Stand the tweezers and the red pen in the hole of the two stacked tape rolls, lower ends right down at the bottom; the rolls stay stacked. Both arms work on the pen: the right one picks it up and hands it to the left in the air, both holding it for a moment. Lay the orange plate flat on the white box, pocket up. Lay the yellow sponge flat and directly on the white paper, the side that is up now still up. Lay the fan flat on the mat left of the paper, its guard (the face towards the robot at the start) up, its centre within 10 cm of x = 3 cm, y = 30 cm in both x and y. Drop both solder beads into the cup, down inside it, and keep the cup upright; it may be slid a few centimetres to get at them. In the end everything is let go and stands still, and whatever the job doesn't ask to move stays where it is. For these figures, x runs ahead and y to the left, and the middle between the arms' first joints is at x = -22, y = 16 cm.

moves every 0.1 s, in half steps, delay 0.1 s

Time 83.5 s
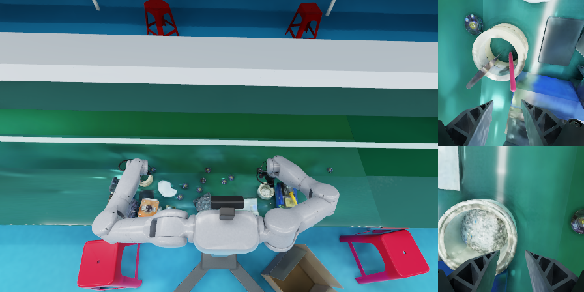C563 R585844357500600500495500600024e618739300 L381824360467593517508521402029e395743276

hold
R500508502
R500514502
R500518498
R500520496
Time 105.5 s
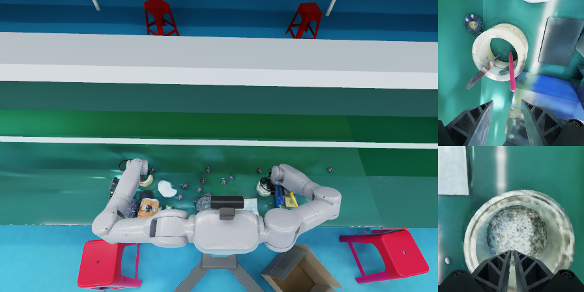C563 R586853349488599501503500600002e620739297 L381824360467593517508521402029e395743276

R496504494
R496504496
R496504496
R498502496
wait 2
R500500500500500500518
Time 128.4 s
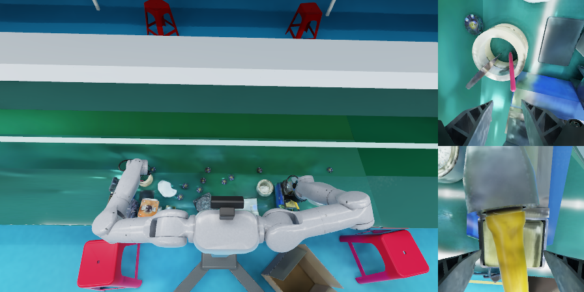C563 R616835322500600495600500506061e628706282 L381824360467593517508521402030e395743276

R502512496
R502510496
R502510496
R502512498
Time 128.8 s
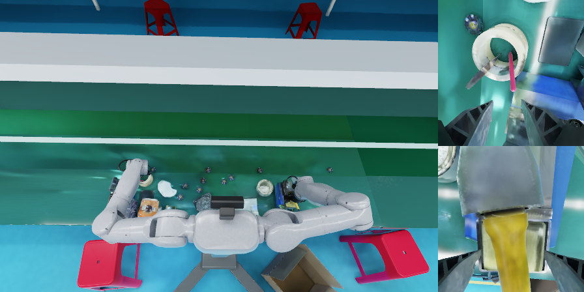C563 R616836322500600495600500506061e628708281 L381824360467593517508521402030e395743276

R502512496
R502512494
R502510496
R502508496
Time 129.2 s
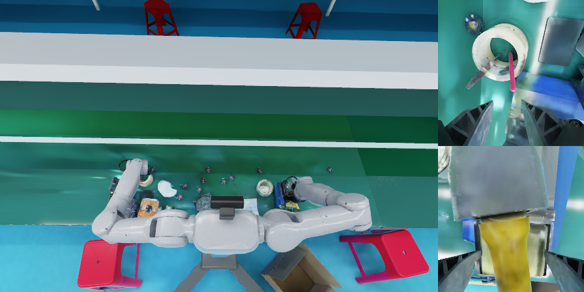C563 R616838322500600495600500506061e629709281 L381824360467593517508521402030e395743276

R502504496
hold
hold
hold
R502502498500502500490
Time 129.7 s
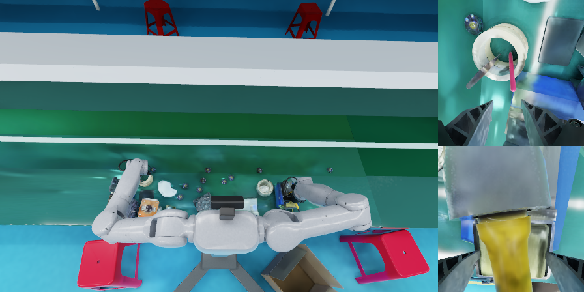C563 R616839321500600495600500506061e629710281 L381824360467593517508521402030e395743276

R502500500500500500490
R500500500500500500493
R500500500500500500495
R500500500500500500495
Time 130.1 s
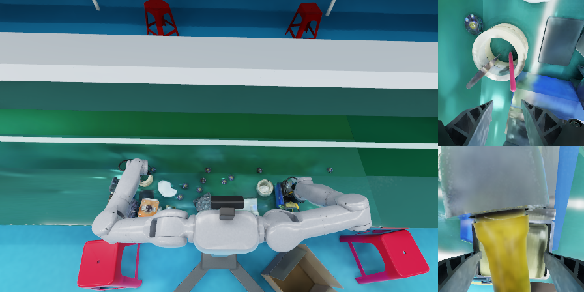C563 R616839321500600495600500506057e629709281 L381824360467593517508521402030e395743276

R500500500500500500495
R500500500500500500505
hold
R500490500
R500480500
R498478502500492500500
R498482502500484500500
R500490502500474500500
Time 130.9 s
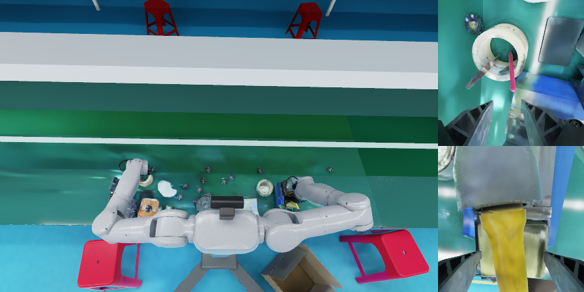C563 R616836321501600495599500510057e628707282 L381824360467593517508521402030e395743276

R500494502500468500500
R500498500500466500500
R500500498498466500500
R500500498498466500500
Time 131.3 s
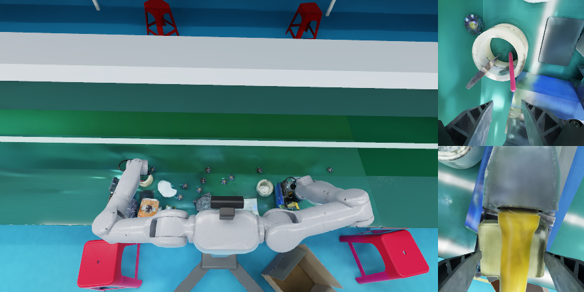C563 R617835321502600495594500534057e627704285 L381824360467593517508521402030e395743276

R500500500500466500500
R500502500500466500500
R500504496498464500500
R498502498498480500500
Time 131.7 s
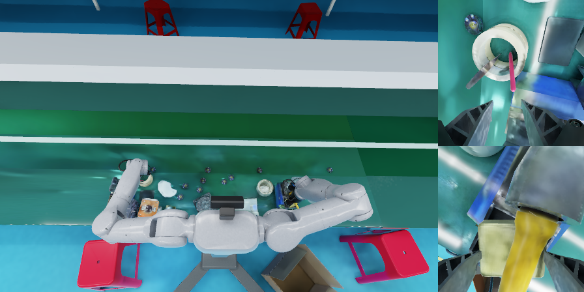C563 R617836321503600496582500557057e625702289 L381824360467593517508521402030e395743276

R498500500
hold
hold
hold
R500500500500498500515
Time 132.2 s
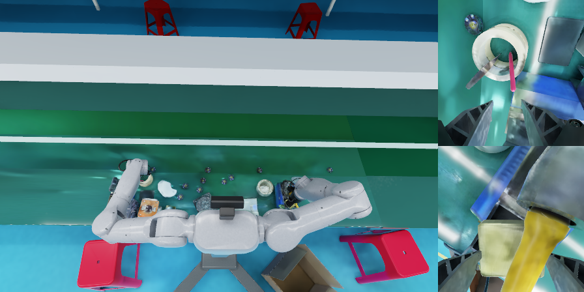C563 R617836321503600496581500559057e625701291 L381824360467593517508521402030e395743276

R500500500500498500515
R500500500500500500509
hold
hold
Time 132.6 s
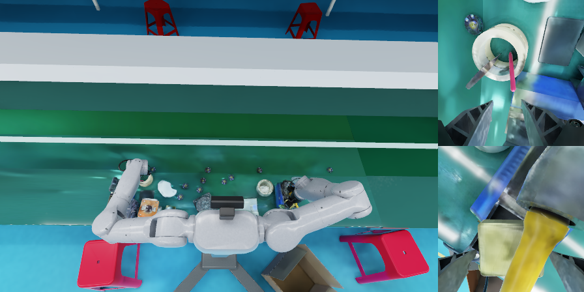C563 R617836321503600496581500559071e624700291 L381824360467593517508521402030e395743276

hold
R500488500
R500476500
R500468504
R500468506
R500468506
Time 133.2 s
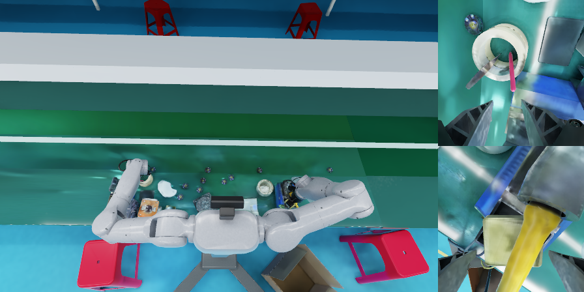C563 R617831321503600495581501559071e623696290 L381824360467593517508521402030e395743276

R500468504
R500478504
R500478504
R498474500
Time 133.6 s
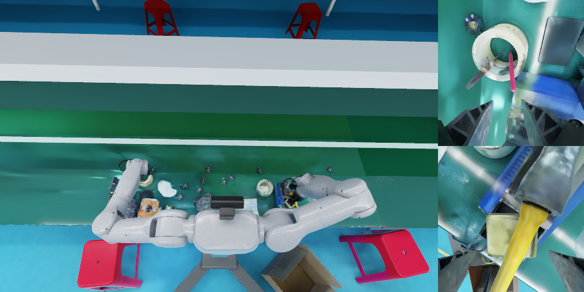C563 R617826321503600495581501559071e622691290 L381824360467593517508521402030e395743276

R500470502
R500468504
R500468504
R500468504
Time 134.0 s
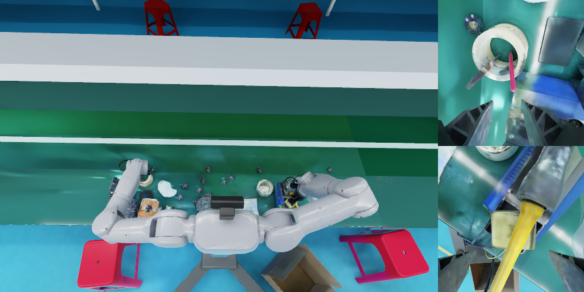C563 R616820321503600495581501559071e620687289 L381824360467593517508521402030e395743276

R502478502
R502490502
hold
hold
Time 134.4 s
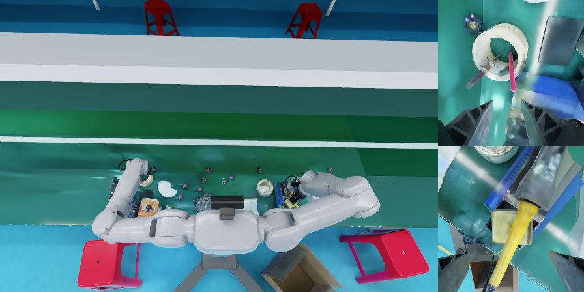C563 R617817321503600496581500559071e619683288 L381824360467593517508521402030e395743276

hold
R496490498508514498500
R492480496516530497500
R488476497520534497500
R490474501520532497500
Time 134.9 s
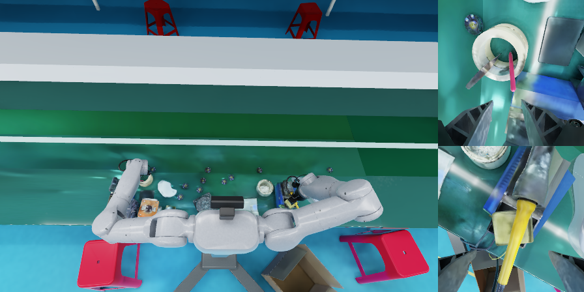C563 R616815321505600504590494543071e618681283 L381824360467593517508521402030e395743276

R488478497520532497500
R490482497520534495500
R490490495518534497500
R490494497518532497500
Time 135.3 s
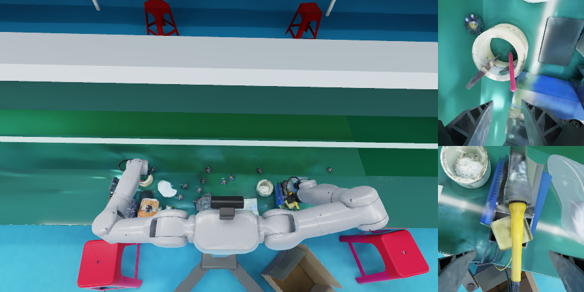C563 R614811320510598516597487518071e618678277 L381824360467593517508521402030e395743276

R490498497518532497500
R486500495520534499500
R488502495520534499500
R486504493518534499500
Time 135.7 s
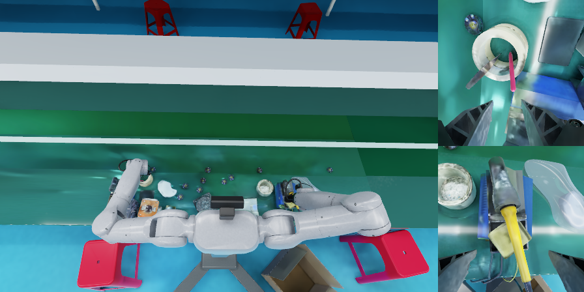C563 R613811320519594527598483491071e619680273 L381824360467593517508521402030e395743276

R486506493518534499500
R484508493518532499500
R484510493516532499500
R484512493516534499500
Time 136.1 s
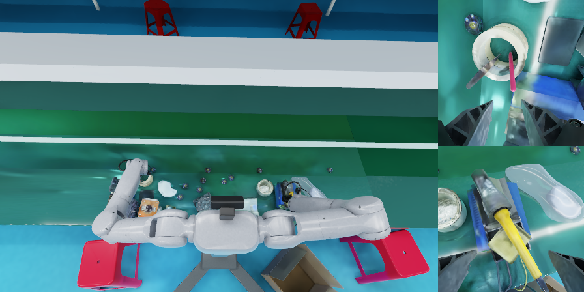C563 R612811319529589534592483465071e623686271 L381824360467593517508521402030e395743276

R484512493518534499500
R482514493518534501500
R480520491514528501500
R482522491512522501500
